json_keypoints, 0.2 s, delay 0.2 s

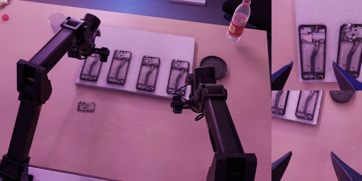R 328 -242 129, 39 8 -92, 18 -98 -1, 86. L 517 178 68, 27 0 -96, 0 -100 0, 87. Camera -227 -137 1066, 53 9 -84, 17 -99 0
{"right": {"points": [280.5, -251.6, 238.6, 318.5, -189.6, 129.4, 337.1, -294.1, 128.1]}, "left": {"points": [484.7, 178.5, 184.1, 516.7, 124.5, 68.6, 517.1, 231.4, 68.3]}}

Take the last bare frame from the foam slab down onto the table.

{"right": {"points": [280.2, -251.6, 238.5, 318.1, -189.0, 129.3, 336.9, -294.9, 128.1]}, "left": {"points": [489.3, 178.5, 163.1, 521.1, 124.4, 47.6, 521.6, 231.7, 47.3]}}
